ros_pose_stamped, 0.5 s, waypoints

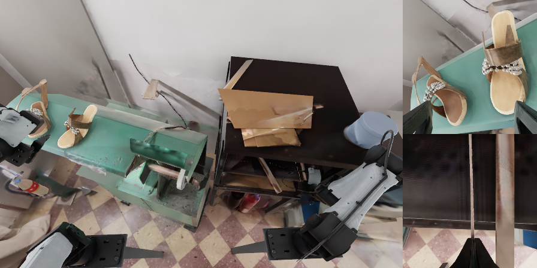R 266 -546 20, 57 -5 -82, -9 -100 0, 3. L 272 427 527, 86 -1 -51, -36 -71 -60, 68. Camera -22 -4 934, 55 -3 -83, -4 -100 2
right_pose: {position: {x: 0.2660, y: -0.5458, z: 0.0196}, orientation: {x: 0.952, y: -0.045, z: 0.302, w: 0.013}}
right_gripper: {position: 0.0027}
left_pose: {position: {x: 0.2723, y: 0.4271, z: 0.5267}, orientation: {x: -0.804, y: 0.330, z: -0.459, w: 0.185}}
left_gripper: {position: 0.0678}

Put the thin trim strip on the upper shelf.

right_pose: {position: {x: 0.2697, y: -0.5438, z: 0.0198}, orientation: {x: 0.950, y: -0.041, z: 0.309, w: 0.004}}
right_gripper: {position: 0.0000}
left_pose: {position: {x: 0.2723, y: 0.4270, z: 0.5268}, orientation: {x: -0.804, y: 0.330, z: -0.459, w: 0.185}}
left_gripper: {position: 0.0684}
